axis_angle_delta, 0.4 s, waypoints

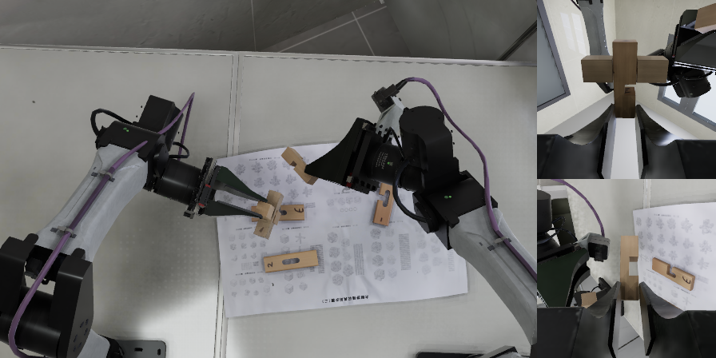R 317 -27 135, 32 79 -52, -2 -55 -84, 19. L 246 65 195, -29 -94 -20, 96 -29 0, 19. Camera 146 42 1028, 17 1 -99, 4 -100 0

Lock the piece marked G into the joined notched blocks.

right position: -1.1 0.6 4.4; rotation: 0.75 0.34 0.57 24.3; gripper: 0.0
left position: 0.0 0.0 0.0; gripper: 0.0
